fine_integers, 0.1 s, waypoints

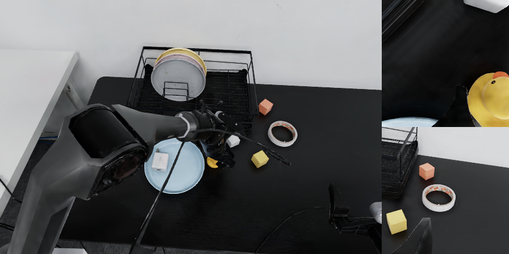R 172 -298 233, 95 -1 -30, 3 -99 14, 100. L 334 -39 41, 16 -17 -97, -72 -70 0, 56. Camera 12 26 671, 56 2 -83, 4 -100 0
17215,-29769,23287,24542,1685,17966,9960,33417,-3894,4053,27927,-11768,3334,5586

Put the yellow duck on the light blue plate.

17217,-29772,23292,24539,1686,17966,9960,33674,-4038,3988,27938,-11661,3601,5728
